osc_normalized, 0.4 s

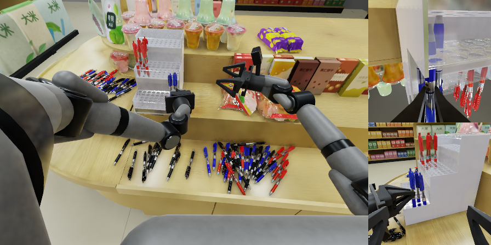R 623 -74 325, 38 93 0, 93 -38 -1, 89. L 635 95 251, 96 25 -8, -25 97 2, 9. Base. Camera 65 59 663, 70 0 -72, 0 -100 0

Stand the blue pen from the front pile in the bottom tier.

[0.000, 0.000, 0.000, 0.000, 0.000, 0.000, -0.98, -0.001, 0.001, -0.065, 0.000, 0.000, 0.000, 1.00, 0.000, 0.000, 0.000]
